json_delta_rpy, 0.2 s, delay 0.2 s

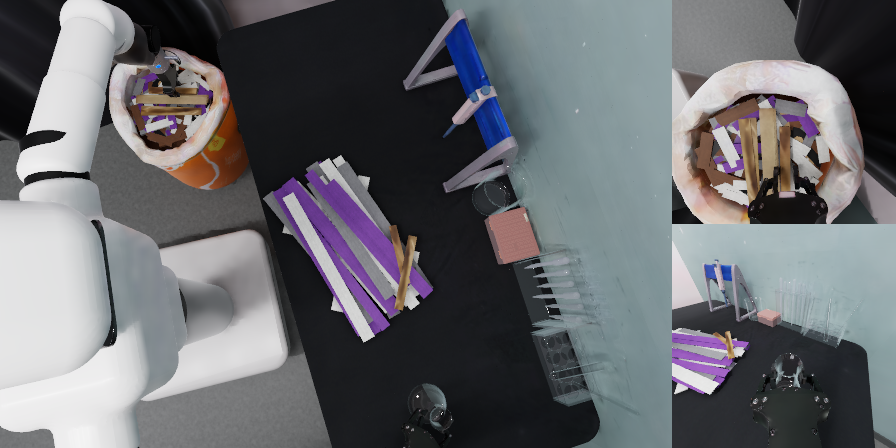R 488 -333 139, 78 57 -26, 59 -81 0, 39. L 50 639 -158, -1 -2 -100, 26 96 -2, 26. Camera 347 -67 1154, 4 16 -99, 97 -24 0

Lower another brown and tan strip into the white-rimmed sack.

{"right": {"grip": 0.00}, "left": {"position": {"x": 3.7, "y": -3.6, "z": 20.6}, "rotation": {"roll": -0.2, "pitch": 0.0, "yaw": -0.1}, "grip": 0.36}}
